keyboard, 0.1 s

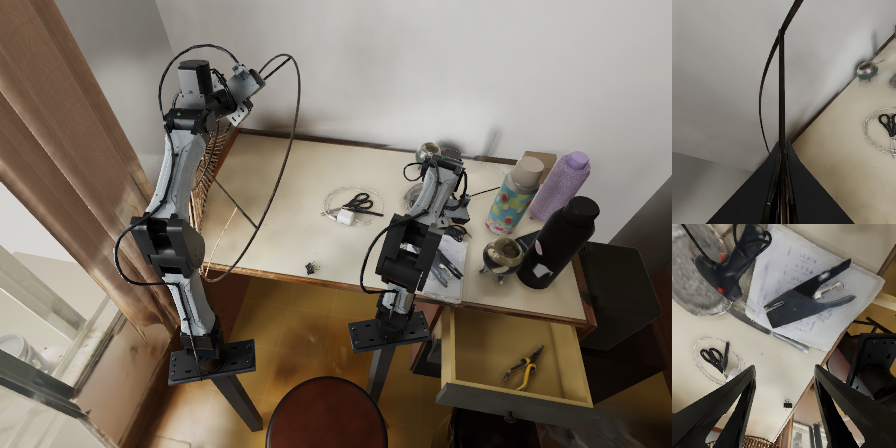R 239 810 640, 0 99 14, 13 14 -98, 61. L -210 533 848, 43 26 86, 62 61 -50, 6. Camera 969, 0 78 63, 100 0 0

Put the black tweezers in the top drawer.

R> a4 f2 w6 j1 L> x6
